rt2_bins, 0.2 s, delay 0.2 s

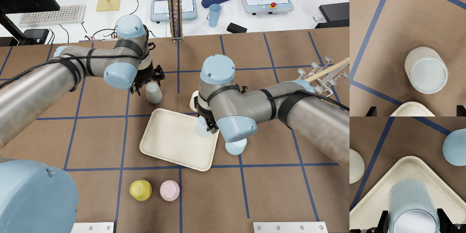R 458 -106 127, 0 0 -100, -89 -45 0, 61. L 618 113 122, 0 0 -100, 45 -89 0, 88. Camera 181 -22 795, 42 4 -91, -2 -100 -5

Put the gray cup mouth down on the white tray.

0 128 128 128 128 128 128 195 131 128 128 128 128 128 0
